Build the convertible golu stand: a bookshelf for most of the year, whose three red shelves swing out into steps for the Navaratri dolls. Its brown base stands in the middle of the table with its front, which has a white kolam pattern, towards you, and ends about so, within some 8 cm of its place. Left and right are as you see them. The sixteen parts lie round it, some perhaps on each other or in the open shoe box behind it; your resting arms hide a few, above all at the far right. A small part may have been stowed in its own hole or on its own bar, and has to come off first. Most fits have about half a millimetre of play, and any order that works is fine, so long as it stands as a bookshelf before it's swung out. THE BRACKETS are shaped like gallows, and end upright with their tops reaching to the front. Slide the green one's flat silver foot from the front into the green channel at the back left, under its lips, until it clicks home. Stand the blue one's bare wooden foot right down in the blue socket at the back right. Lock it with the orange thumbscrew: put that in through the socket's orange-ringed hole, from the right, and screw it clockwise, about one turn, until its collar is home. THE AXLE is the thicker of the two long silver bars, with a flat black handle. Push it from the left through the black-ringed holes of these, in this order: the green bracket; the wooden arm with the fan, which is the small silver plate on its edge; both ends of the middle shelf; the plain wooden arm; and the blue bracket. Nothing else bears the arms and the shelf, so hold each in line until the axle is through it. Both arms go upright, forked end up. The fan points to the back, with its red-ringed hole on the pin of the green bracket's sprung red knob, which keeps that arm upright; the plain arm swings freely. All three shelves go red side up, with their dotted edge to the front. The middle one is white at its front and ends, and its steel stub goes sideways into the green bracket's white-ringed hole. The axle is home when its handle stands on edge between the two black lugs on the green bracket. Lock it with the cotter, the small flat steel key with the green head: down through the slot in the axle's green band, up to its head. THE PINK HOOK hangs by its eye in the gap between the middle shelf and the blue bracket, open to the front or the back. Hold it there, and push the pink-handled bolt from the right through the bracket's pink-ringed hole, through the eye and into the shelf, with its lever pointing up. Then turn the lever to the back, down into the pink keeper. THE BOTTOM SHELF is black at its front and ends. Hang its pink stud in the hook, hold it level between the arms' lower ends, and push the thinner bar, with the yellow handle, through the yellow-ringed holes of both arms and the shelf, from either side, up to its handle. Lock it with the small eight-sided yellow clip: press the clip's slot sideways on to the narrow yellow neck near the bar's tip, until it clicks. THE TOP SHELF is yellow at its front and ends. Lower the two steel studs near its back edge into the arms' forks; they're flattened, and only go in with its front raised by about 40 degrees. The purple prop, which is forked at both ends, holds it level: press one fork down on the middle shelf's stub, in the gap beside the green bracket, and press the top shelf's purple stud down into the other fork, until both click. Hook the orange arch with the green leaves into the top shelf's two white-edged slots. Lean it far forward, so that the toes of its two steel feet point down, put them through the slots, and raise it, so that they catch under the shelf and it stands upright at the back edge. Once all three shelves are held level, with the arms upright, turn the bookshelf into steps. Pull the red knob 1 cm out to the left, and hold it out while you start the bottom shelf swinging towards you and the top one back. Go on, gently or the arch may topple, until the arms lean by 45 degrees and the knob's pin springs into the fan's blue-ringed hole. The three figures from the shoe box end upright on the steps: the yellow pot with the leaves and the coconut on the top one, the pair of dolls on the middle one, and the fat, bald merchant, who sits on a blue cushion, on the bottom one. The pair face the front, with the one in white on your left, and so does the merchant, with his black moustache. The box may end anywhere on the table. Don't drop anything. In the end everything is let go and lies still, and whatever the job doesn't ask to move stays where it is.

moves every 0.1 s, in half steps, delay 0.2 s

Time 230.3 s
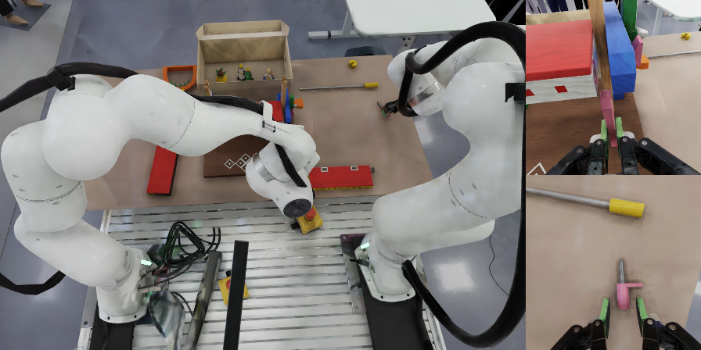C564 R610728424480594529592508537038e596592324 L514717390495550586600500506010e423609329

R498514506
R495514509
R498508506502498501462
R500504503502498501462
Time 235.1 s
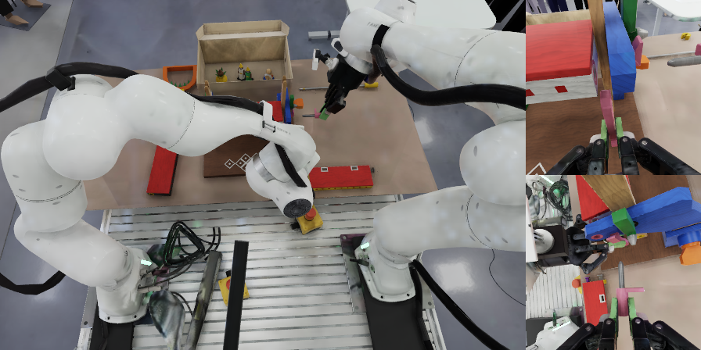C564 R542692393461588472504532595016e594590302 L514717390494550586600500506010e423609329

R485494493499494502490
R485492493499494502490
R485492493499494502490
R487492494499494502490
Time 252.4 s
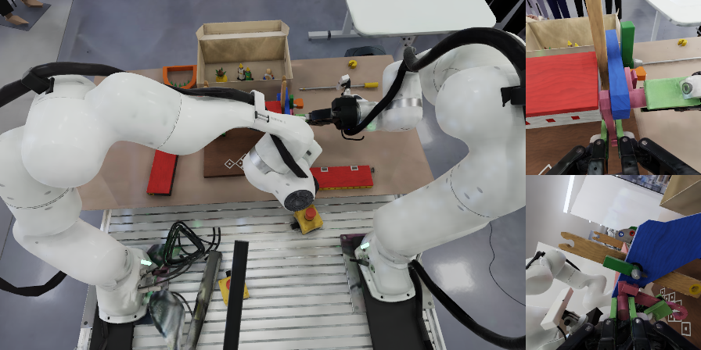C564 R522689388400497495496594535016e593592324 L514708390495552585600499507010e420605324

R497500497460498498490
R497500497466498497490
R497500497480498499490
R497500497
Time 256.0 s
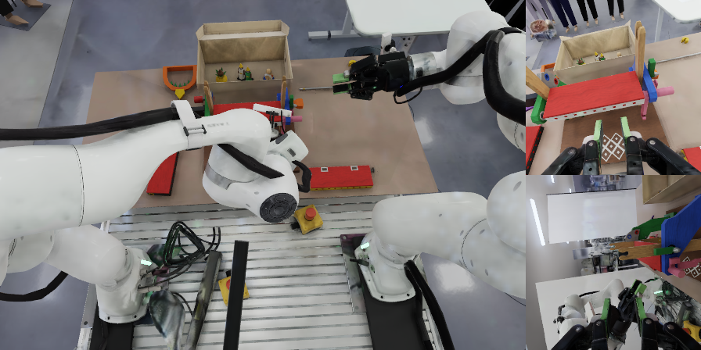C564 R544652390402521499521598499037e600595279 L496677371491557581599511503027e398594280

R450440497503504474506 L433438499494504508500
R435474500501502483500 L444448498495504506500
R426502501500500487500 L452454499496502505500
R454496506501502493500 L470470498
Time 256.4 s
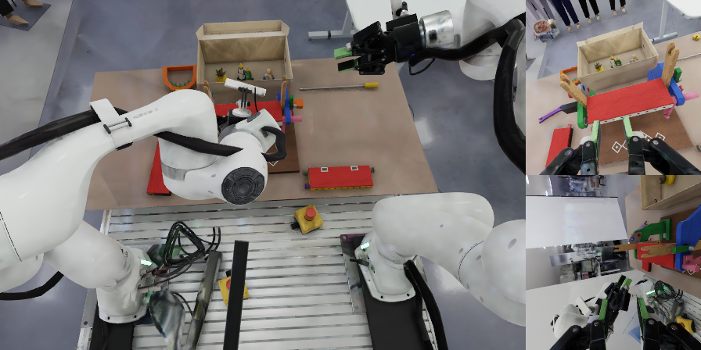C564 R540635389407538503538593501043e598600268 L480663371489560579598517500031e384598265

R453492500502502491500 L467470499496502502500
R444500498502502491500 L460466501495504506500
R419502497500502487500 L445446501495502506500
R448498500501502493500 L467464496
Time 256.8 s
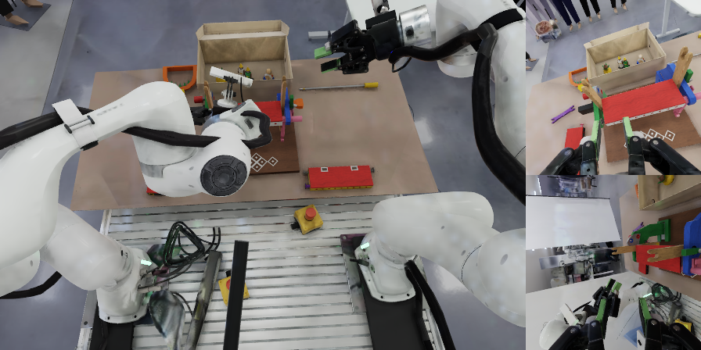C564 R529635389410544504544590502045e597600267 L473656372488562578598520498031e378600260

R455498501501502493504 L471472497496502502500
R445500501502502491500 L462466502496504505500
R418500499503500487500 L445446501495504506500
R446500502501500493500 L465464495
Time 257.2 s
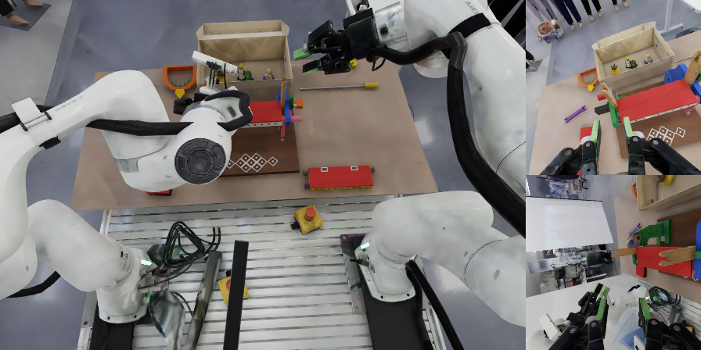C564 R518635389414551506551586502047e596600267 L465648372487563576597524497031e372603257

R453500503499500494500 L470472498495500503506
R442500501499502492500 L463464503496502505506
R417498496502502486500 L448446503496502505500
R448500500502500491500 L467464496
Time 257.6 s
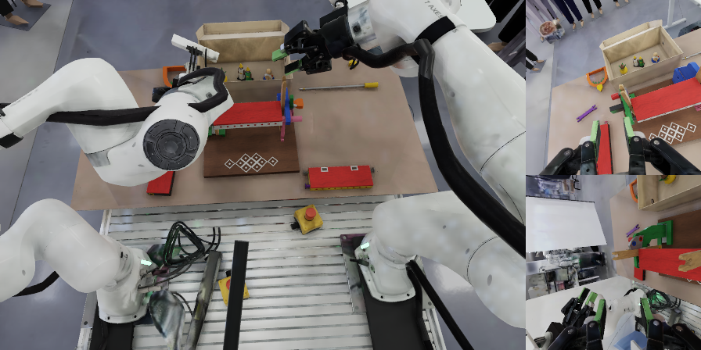C564 R506635388417556507556583502049e594599268 L456640372486564575596527495035e366606254

R455500504501500493505 L470472498495502503500
R443502502499502492505 L463462503495502506500
R418500499500502487500 L446444502493502505500
R448500500502500491500 L466466497
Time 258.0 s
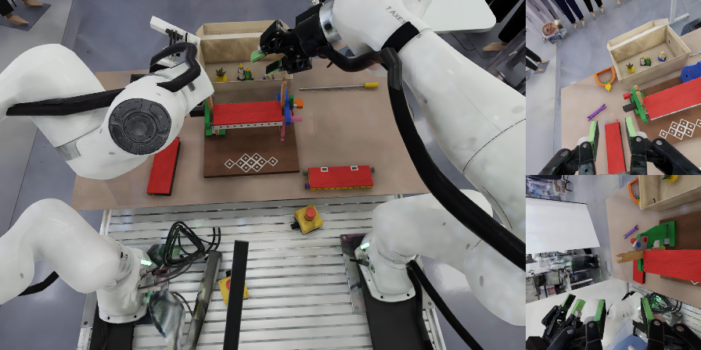C564 R495635388422562508562578503052e591598271 L448632372485566574595530493037e362609252

R456502503501500493500 L470472498497502503500
R443502499501502490500 L463464503496502505500
R417500496502502486500 L445444504495502506500
R446500502501502490500 L463464500
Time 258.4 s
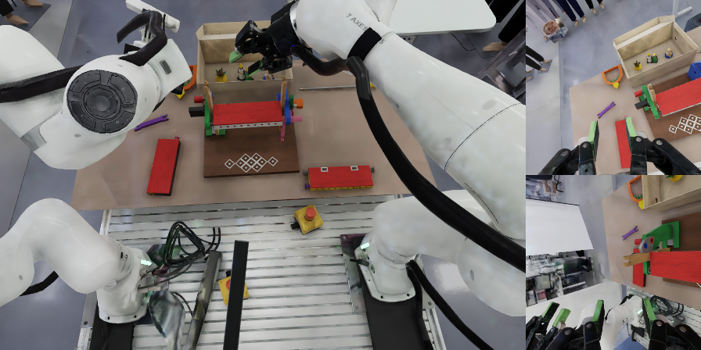C564 R483636387426567510567574503054e588596275 L440624372483567572594533491037e359610251

R454500506499500492505 L470472501497502503500
R442502501501500490505 L463464503496502505500
R417500496502502488500 L443444502495502506500
R449500502501502493500 L463462500
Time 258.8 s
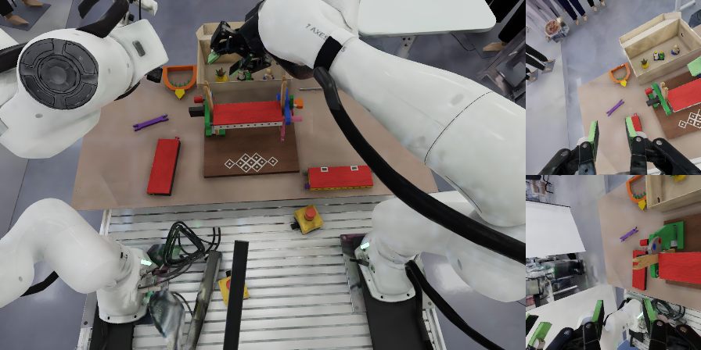C564 R471636387432572512573568503057e584595281 L432617372482568571593536489037e358612251

R453502503499500492500 L470470501497502503505
R440500500501500490500 L461464504498502506505
R417500496500502487500 L442446504496502505500
R449500502501502493500 L465464502
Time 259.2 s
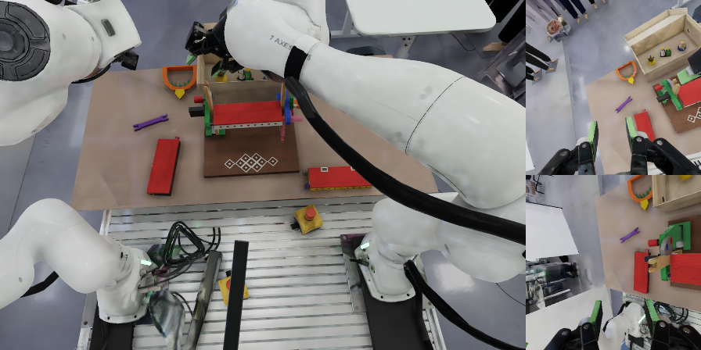C564 R460636387437577513578563503059e580593288 L423608372481569570591539487040e357612250

R466500503499500494500 L469470503496500505500
R469500500499500494500 L461462504496500507500
R457500495499500494500 L444444505495502506500
R473498501 L465464505
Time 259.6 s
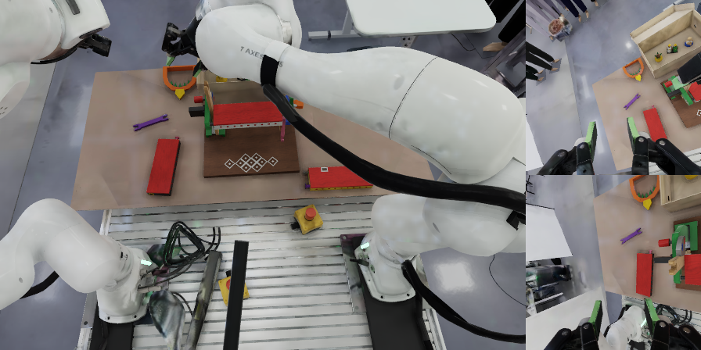C564 R450636386442580515581558502059e576592296 L415601372479570568590541485042e356613250

R475500502500500497500 L468474507496502505500
R469500497499500494500 L460468511496502507500
R456498497501500493500 L440450513495500506500
R475498502 L463468510
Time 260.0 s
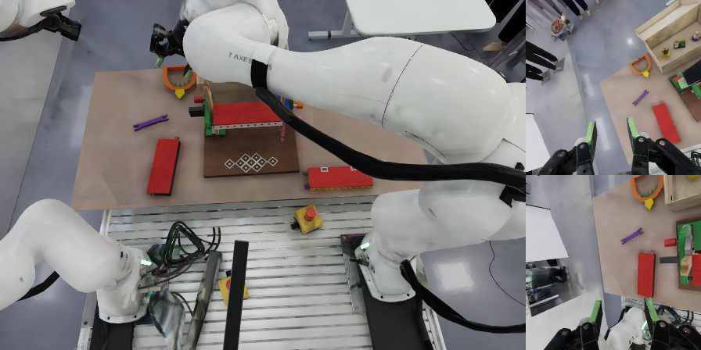C564 R444636386445582515583556502059e574592302 L406593373477571567588544483042e357612251

R482502500500500497505 L475508526496502505505
R483508496498500496505 L473536545495502509505
R477508496 L464536553496502507500
R476508504498500496500 L481514529
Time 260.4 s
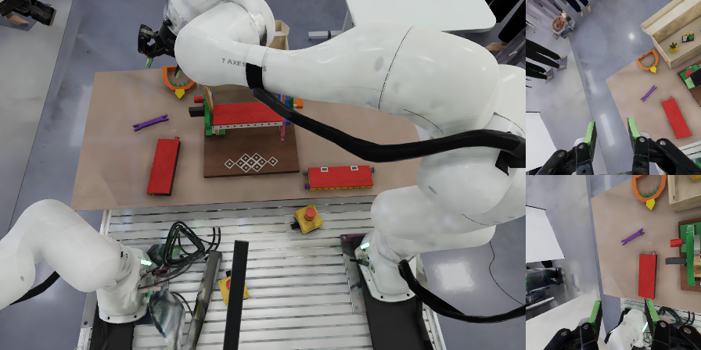C564 R439636386448584516585552503062e574592311 L398590376475572565586547481045e357610253

R473510501499500494500 L496500507
R467512493501502493500
R469512500501502493500
R476534501501502490505
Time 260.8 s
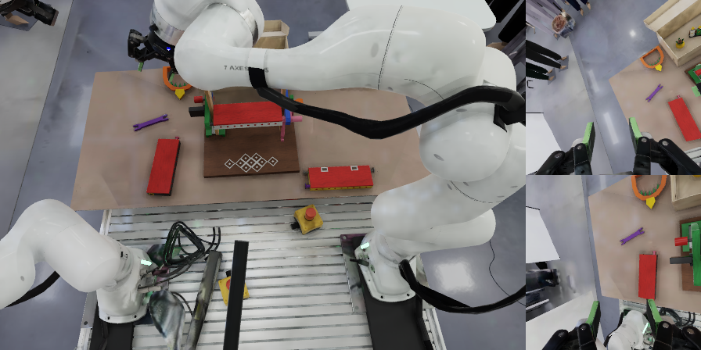C564 R434639386451586517587549502064e574594324 L395593381474572564585549479047e356610254

R478560498499500489505
R483574502500500487500
R487544503501502493500
R487542500501502493500
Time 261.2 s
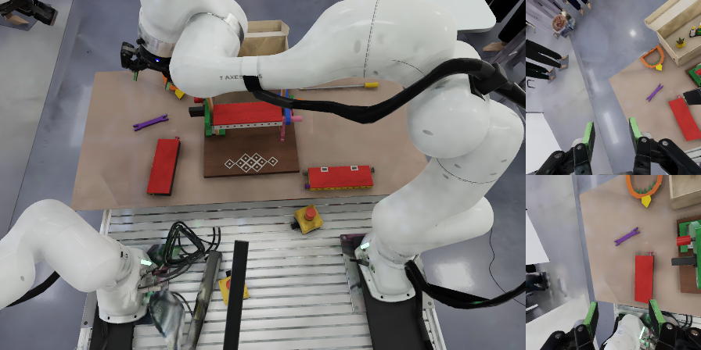C564 R430648386458589518590543502069e571598334 L395593381474572564585549479047e356610254

R488554498501502490500
R481578497500502487500
R483548502501500493500
R487540503501500493505
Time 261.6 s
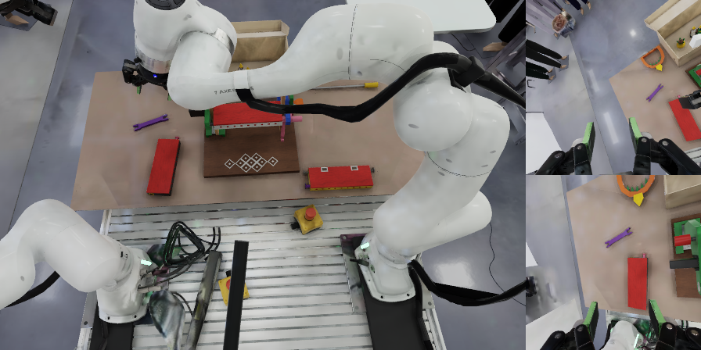C564 R428659385464591519593536501069e567601338 L394593381474572564585549480047e356610254

R490552499502502488505
R481578495502502486500
R482550500499502492500
R489542504501502493500
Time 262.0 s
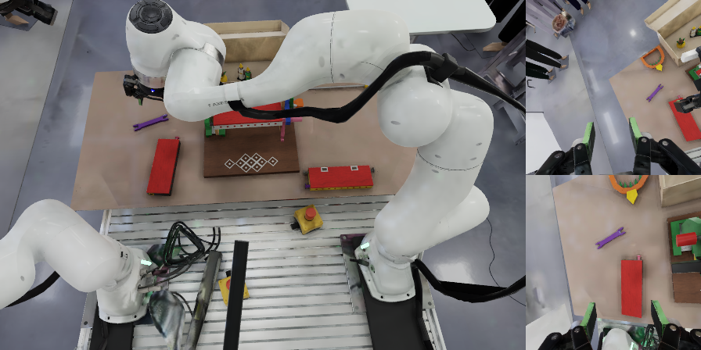C564 R426670385471593521596529501074e562605341 L395593381474572564585549480047e356610254

R490552502501502490500
R481580495500502487500
R483552499499500492500
R487542503502502491500
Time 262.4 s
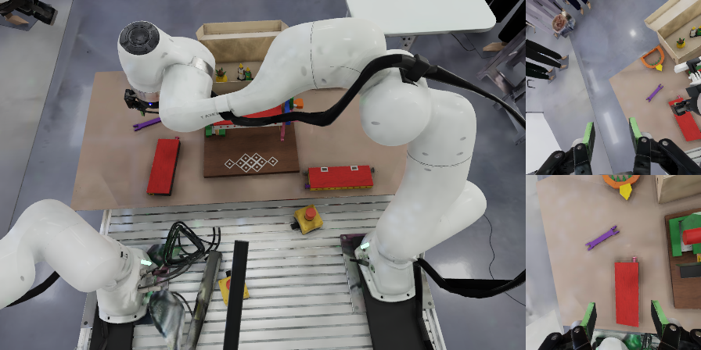C564 R424682385478595522597523499074e556610344 L395593381474572564585549479047e356610254

R490552499502502488500
R481578495500502487500
R483552502501500493500
R489542504501502493507
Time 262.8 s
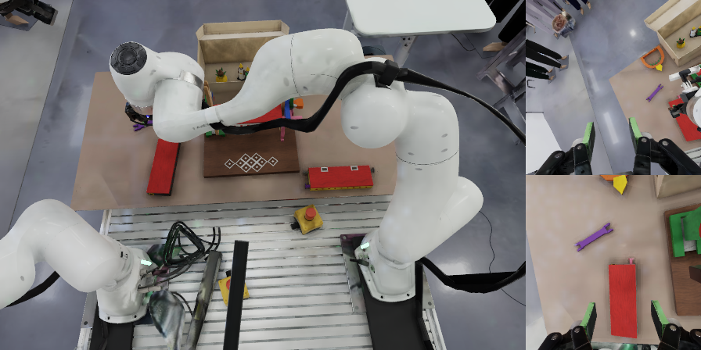C564 R422693385485596523599516498074e549616345 L395593381474572564585549479047e356610254

R491552498502502488507
R482576493500502487505
R483554499499502492500
R490534502501500493500
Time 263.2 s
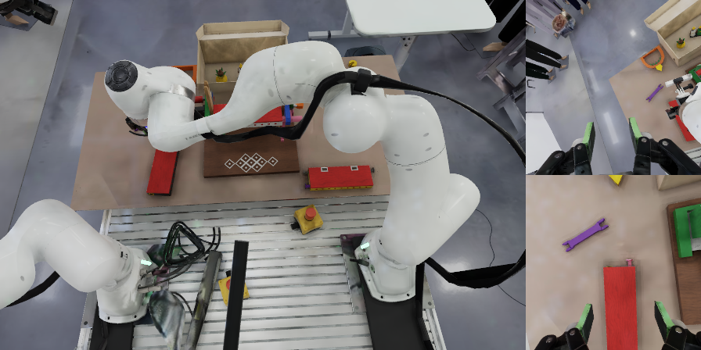C564 R419704385492597524600509498081e542622346 L395593381474572564585549479047e356610254

R494530501501500493500
R490540497501500493500
R490534499
R494522501499502494500
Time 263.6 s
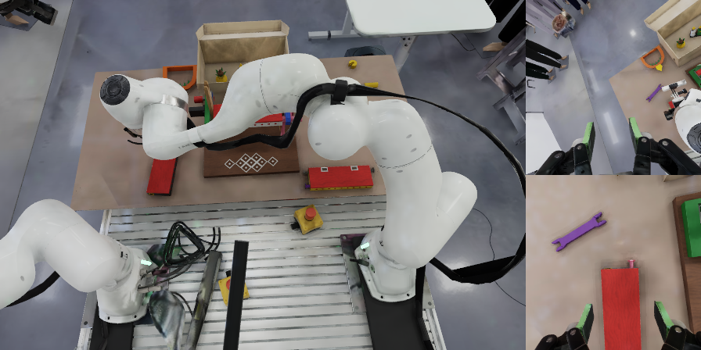C564 R418712385497597525600504497081e537629346 L395593381474572564585549479047e356610254

R497520497
R494520498
R494518498500500497500
R496518499
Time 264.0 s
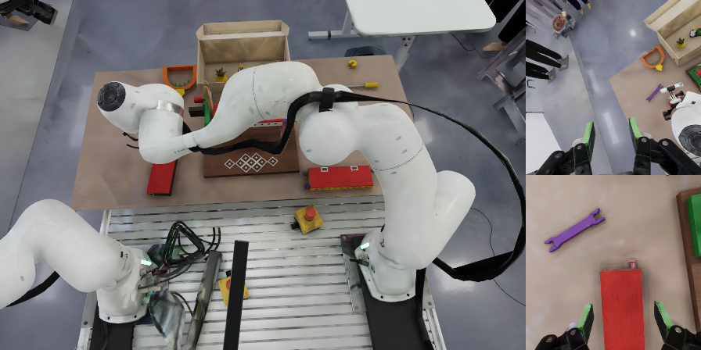C564 R417717385500597525600501496081e533633346 L395593381474572564585549479047e356610254

R495520496501500496500
R497514497
R498506499
hold
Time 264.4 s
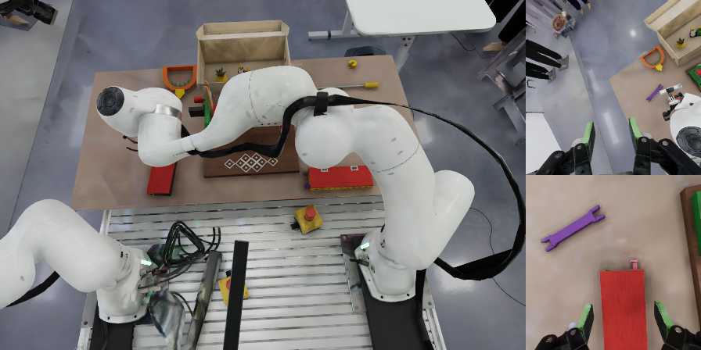C564 R416719385501597526600500496081e532635345 L395593381474572564585549479047e356610254

R501506498
R500506497
R500506497
R500504497
hold
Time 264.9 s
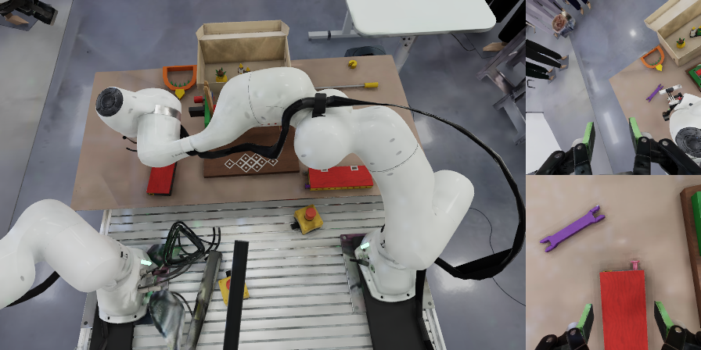C564 R416720385502596526600499496081e531636345 L395593381474572564585549479047e356610254

hold
R499522507
R501540514
R500542516
R498530512
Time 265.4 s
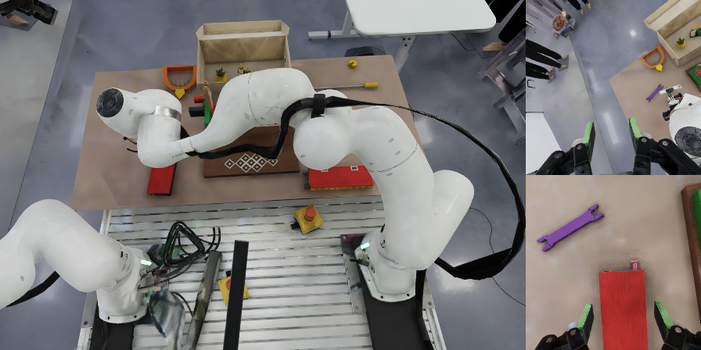C564 R416722386502597526600499496081e531637345 L395593381474572564585549479047e356610254

R499518507
R499522507
R498522509
R498512506
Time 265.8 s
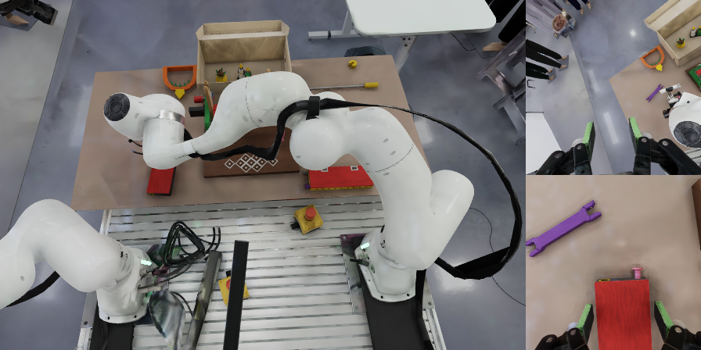C564 R416729388502597526600499496081e530639346 L395593381474572564585549479047e356610254

R499508504
R500510503
R501516506
R499516504
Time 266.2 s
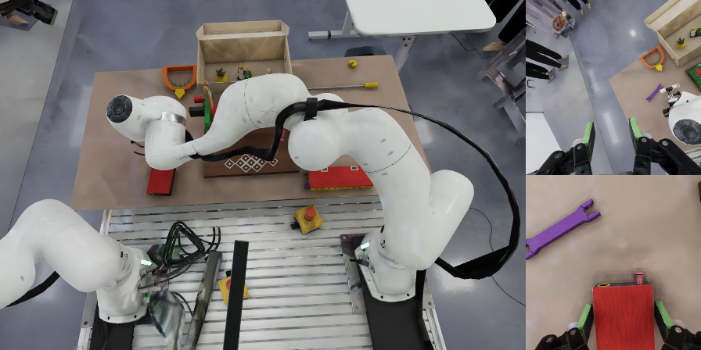C564 R416731389502597526600499496081e529641347 L395593381474572564585549479047e356610254

R499508504
R499502502500500500460
R499500502500502500460
R500502500500500500460
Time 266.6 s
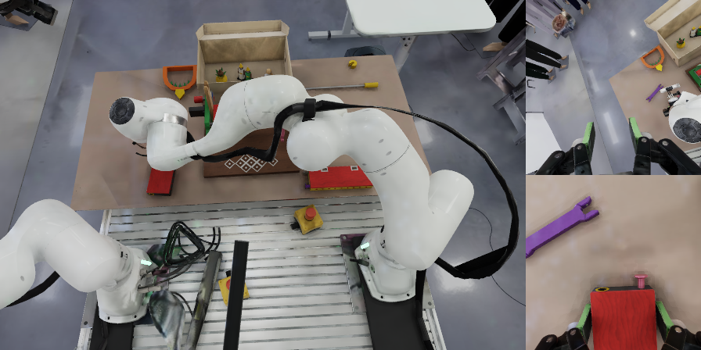C564 R416734389502597526600499496079e529642347 L395593381474572564585549479047e356610254

R500502500500500500460
R500502500500500500460
R500502500500500500460
hold
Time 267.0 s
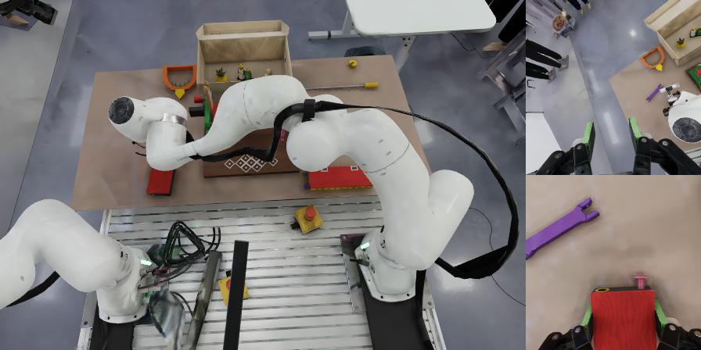C564 R416734389502597526600499496073e529642347 L395593381474572564585549479047e356610254

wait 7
R503472497500502500490 L486500498
R505442494 L469500497
R509416492500504500490 L457500495
R509442492 L471500494
R517458486499508502490 L476502498
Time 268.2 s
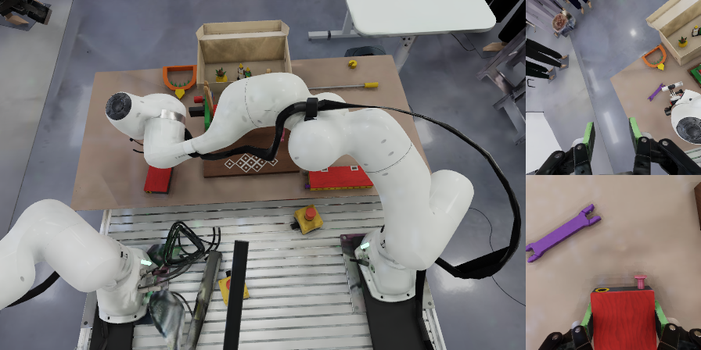C564 R416727389502597526600499494073e530639346 L391593381474572564585549480047e356611253

R525456479499514502490 L470500498
R534430471499518502490 L459500497
R525448479497512500490 L471500494
R524460481497510500490 L490502497
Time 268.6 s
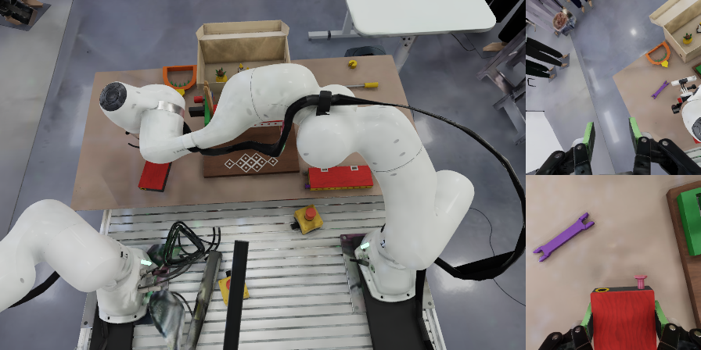C564 R420716386503597525599500487073e533632345 L385593381474572564585549480047e354613252

R527456481497514503490
R536430470499518502490
R528448476500512500490
R522460480497512500490
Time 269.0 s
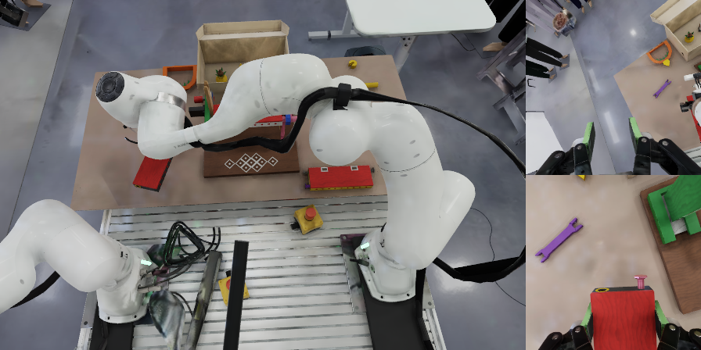C564 R425706382504597523597501477073e538624342 L382593380474572564585549479047e353614251

R525458479497516503490
R534432471497518503490
R528448476500510500490
R525460479497510500490
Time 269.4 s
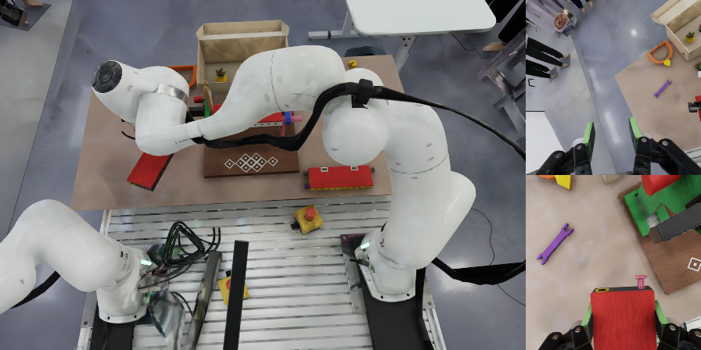C564 R429696377505598521594502466073e542617339 L382593380474572564585549480047e353614250

R525458479497516500490
R534432471499518502490
R526448475500510500490
R525460479499510502490
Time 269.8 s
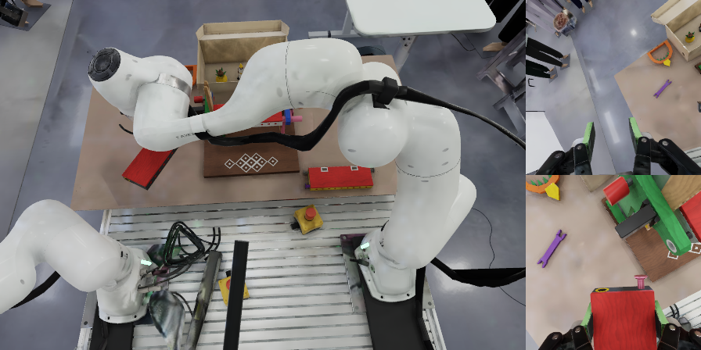C564 R434686373506598519590503457073e547611336 L382593380474572564585549480047e353614250

R528458482496516502490
R537434474496518502490
R528450476500512500490
R534466494500512500490
